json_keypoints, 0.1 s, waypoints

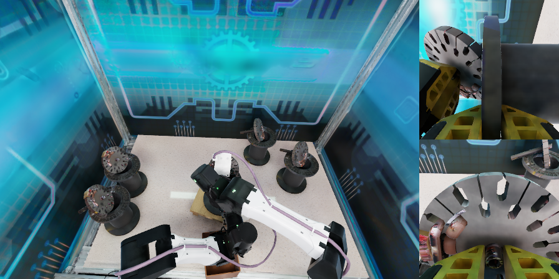R 354 6 280, 85 -9 -51, -5 -99 10, 14. L 287 -11 226, 97 23 -1, -1 0 -100, 13. Camera -59 43 895, 68 3 -73, 5 -100 1
{"right": {"points": [251.5, 16.8, 342.1, 354.7, 22.5, 278.8, 353.1, -10.9, 282.1]}, "left": {"points": [170.1, -39.6, 226.4, 286.7, -11.5, 209.3, 286.9, -11.4, 242.2]}}

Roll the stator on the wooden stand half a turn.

{"right": {"points": [240.0, 17.4, 354.5, 341.3, 13.5, 289.4, 346.0, -2.3, 300.8]}, "left": {"points": [170.7, -39.9, 226.8, 287.3, -11.7, 216.1, 287.4, -11.6, 236.1]}}
